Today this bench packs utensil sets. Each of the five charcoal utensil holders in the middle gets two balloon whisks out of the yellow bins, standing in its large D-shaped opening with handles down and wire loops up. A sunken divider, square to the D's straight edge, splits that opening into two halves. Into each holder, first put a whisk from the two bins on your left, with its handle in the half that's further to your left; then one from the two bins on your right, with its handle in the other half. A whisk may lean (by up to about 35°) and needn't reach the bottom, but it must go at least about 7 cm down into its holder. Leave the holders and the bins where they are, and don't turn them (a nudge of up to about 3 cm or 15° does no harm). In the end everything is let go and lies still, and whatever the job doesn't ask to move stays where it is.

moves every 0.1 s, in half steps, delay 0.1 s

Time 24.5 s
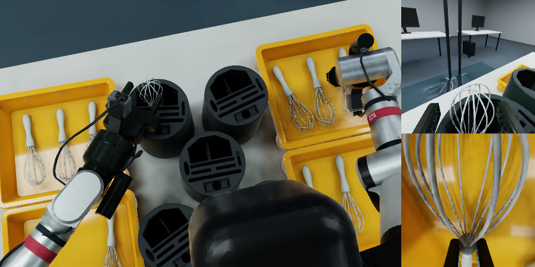C576 R612770358519594528402521494014e599686280 L476713331544514589590491457062e416688219

R498478500 L500478492
R502470502 L496472491
R502468502 L497472493
R502470502 L497474493
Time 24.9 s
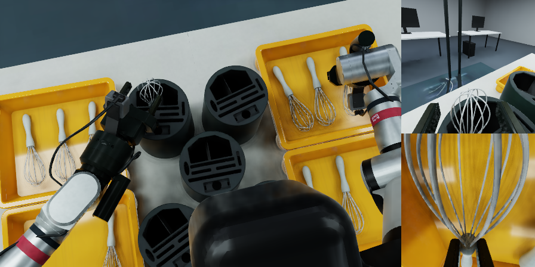C576 R611766357519595527402521494014e601686278 L476709329544514589590491457062e413684219

R501470504 L498472491
R502468502 L498472491
R502468502 L498472491
R502480502 L499484496
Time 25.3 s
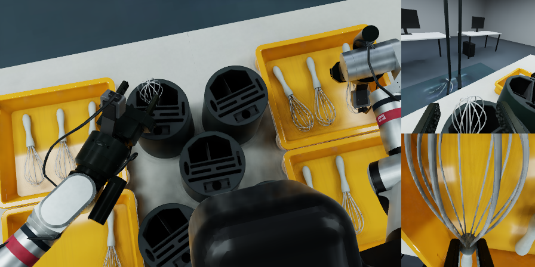C576 R611760357519595527402521494014e604686277 L475704327544514589590491457062e410679220

R502492502 L500496498
hold
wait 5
L501498496503504505500e501502494
L503494484512514521500e495494487
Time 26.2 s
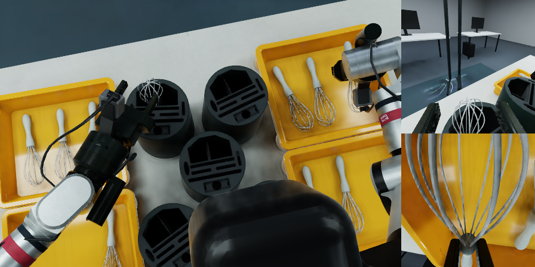C576 R611759357519594527402521494014e605686277 L475702327545514588589493456062e409676219

L509492467522526543500e486480481
L509498449529536565500e479466473
L510510433536546581500e476456468
L505528419537554594500e476450468
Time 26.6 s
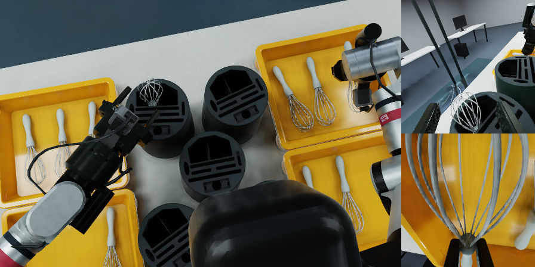C576 R611759357519594527402521494014e605686277 L478701319558518580573533440062e406672215

L493548409536560600500e475440472
L479562406532564601500e479438475
L462570408525562595500e484442478
L447566419520560588500e487446483
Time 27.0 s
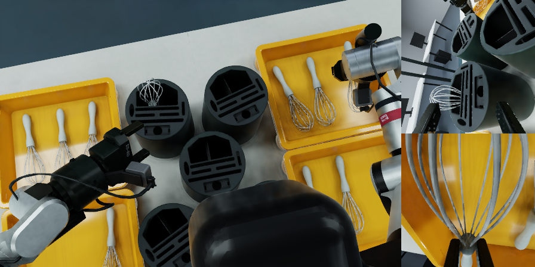C576 R611759357519594527402521494014e605686277 L474714297565552556487580441062e401660209

L443558431515552575500e490452490
L449540450511540555500e493462492
L468524469503524533500e496478497
L486508489499508512500e498492500
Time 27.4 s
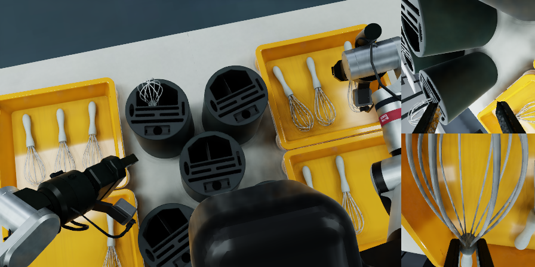C576 R611759357519594527402521494014e605686277 L465722287554572543442569458062e400652207

hold
hold
hold
hold
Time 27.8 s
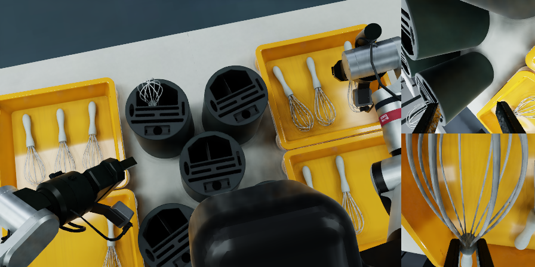C576 R611759357519594527402521494014e605686277 L464723286553574542439568459062e400652207

L494514491499504504500e501502496
L481544465499512516500e500504490
L465578431494522529500e502506482
L456600399490532537500e501506474
L449604381490536539500e503506468
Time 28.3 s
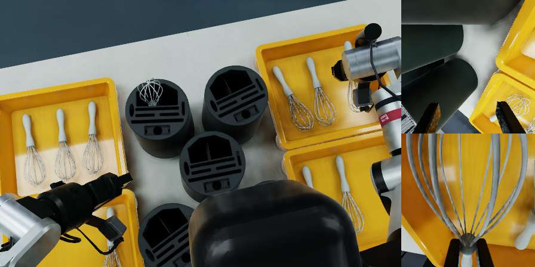C576 R611759357519594527402521494014e605686277 L458734276545583534424555467062e400652204

L450596371486538536500e503504466
L454580378487538532500e504504470
L463558402489532524500e503502476
L481534437491518514500e503502484
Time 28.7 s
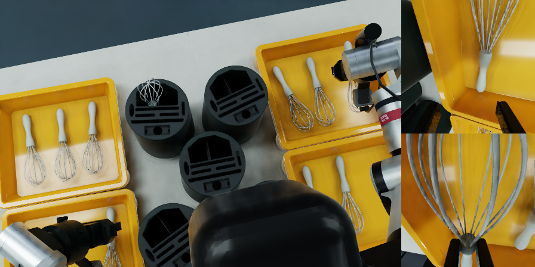C576 R611759357519594527402521494014e605686277 L447754249527595515405528490062e400653198

L495512476497506505500e502502492
L503502495
hold
hold
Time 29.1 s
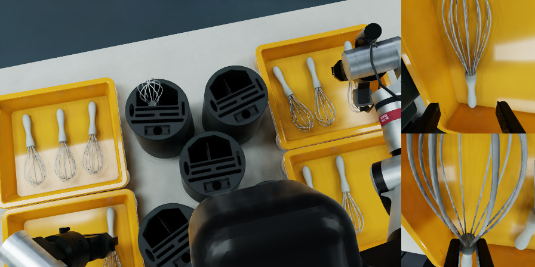C576 R611759357519594527402521494014e605686277 L445756246524596513404526492062e401653197

hold
hold
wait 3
R499488516505490497490e502496500
R492456558519466486490e512490502
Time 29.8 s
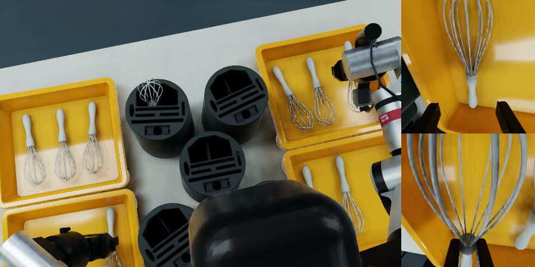C576 R611758358519594529403522492014e606685277 L446756246525596513404526492062e401653197

R474412603537436471490e526480503
R440380620548408457490e536470502
R398370605552392450490e541464500
R362384565548386445490e543462499
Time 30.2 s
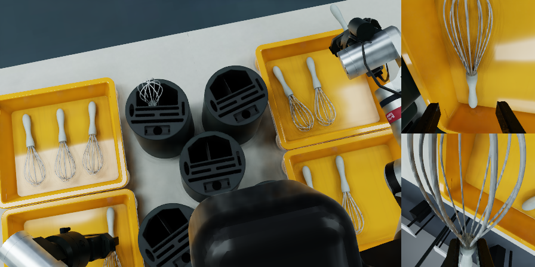C576 R602738379514576563426550456014e611680277 L446756246525596513404526492062e401653197

R345412518542392447490e540462496
R349442480532404454490e534466495
R380470460524424464490e528472496
R427488466514454481490e517482495
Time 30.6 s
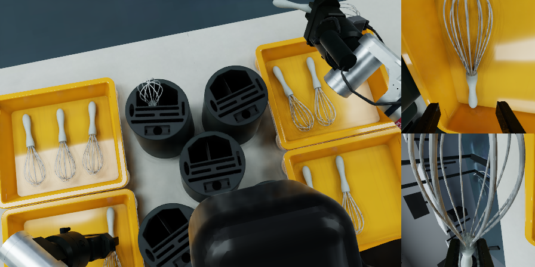C576 R568719381477554581498583444014e618673277 L446756246525596513404526492062e401653197

R475500482506484493490e509492498
R497504493
R500506498
R498506498
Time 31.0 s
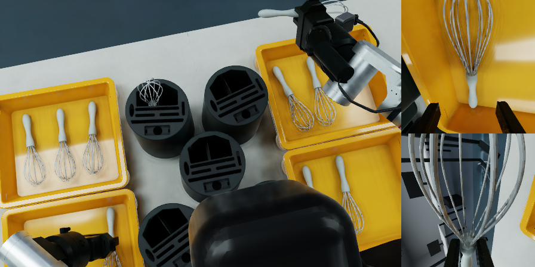C576 R565718379473552581504585447014e620671276 L446756246525596513404526492062e401653197

R498504498
R500504498
R500504498
R500504498
R500504498
R500504498
R500504498
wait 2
R489494502503494496490e499496504
R464476505514480491490e494494507
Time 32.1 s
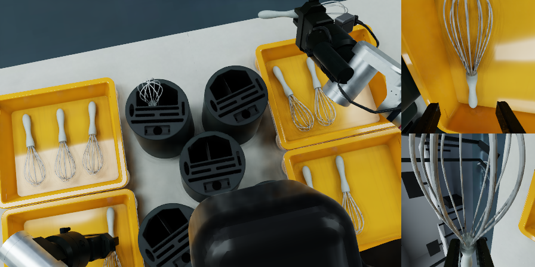C576 R565719379473552581505585447014e620671277 L446756246525596513404526492062e401653197

R429448507530464482490e491494512
R396430500545448471490e486492518
R364416484556436465490e481488523
R347412462564428460490e479486524
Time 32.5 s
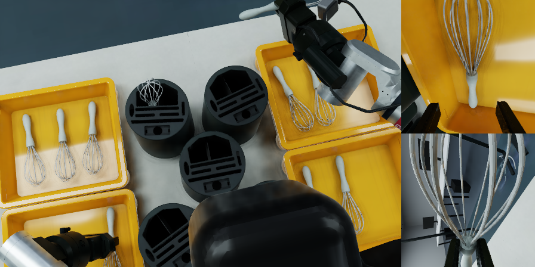C576 R544705379451534580538591484014e618669280 L446756246525596513404526492062e401653197

R338416433571420456490e478482526
R340426407577418455490e476480526
R351444383579418457490e476480526
R372466369578420459490e477480524
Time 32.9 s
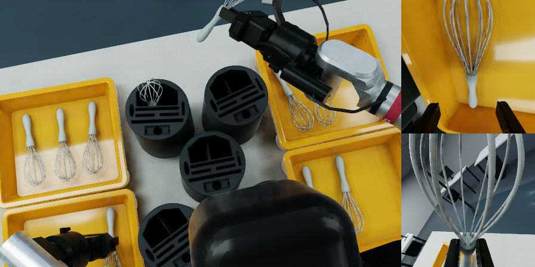C576 R511690360417518553552561560014e613665285 L446756246525596513404526492062e401653197

R399486366573424464490e479482520
R426502376563432470490e482482519
R450510396554444475490e485484515
R470512420541458482490e488488510
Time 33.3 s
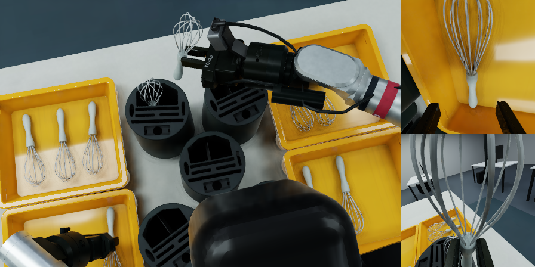C576 R495690334404523516519511598014e610662288 L446756246525596513404526492062e401653197

R483508454524476491490e492492507
R493502484509492498490e497496504
R496498497
hold
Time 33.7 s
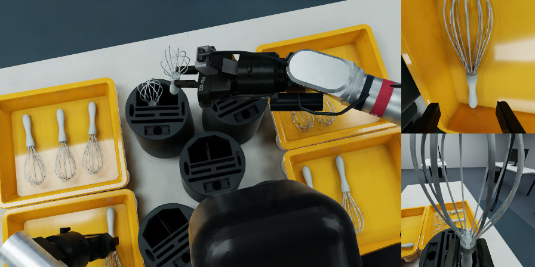C576 R493691328404525509509500600014e609660289 L446756246525596513404526492062e401653197

hold
hold
R495508497 L500506500500500500478
R491520494 L502512500500500500478
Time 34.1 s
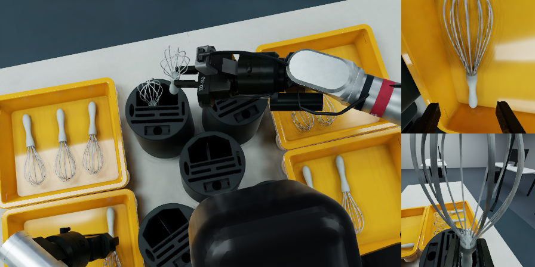C576 R492691327403525508508500600014e608661289 L446756246525596513404526493053e401654197

R493528496 L500516500500498500488
R496530501 L502516502
R498528502 L502516502
R499526504 L501516504
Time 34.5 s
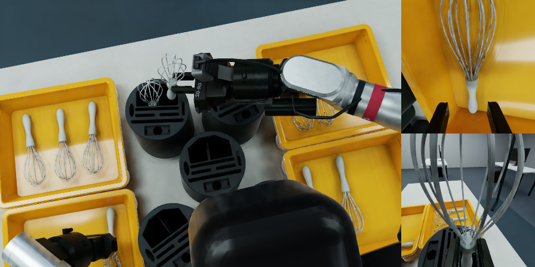C576 R491697326404525508508500600014e607665289 L447759246525596513404526492042e402657196

R499526504 L500518502
R499526504 L500516502
R497526504 L502516502
R497526504 L501516504
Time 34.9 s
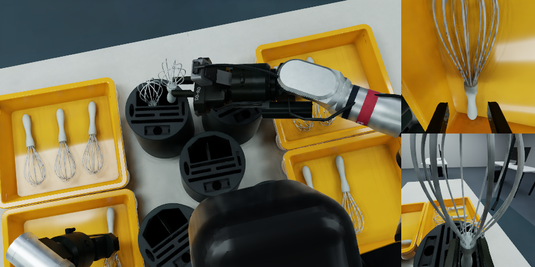C576 R490703327404525508508500600014e605669288 L447763246525596513404526492042e403661195

R498526502 L502516502
R499526504 L500516502
R499526504 L502518502
R499526504 L501518504
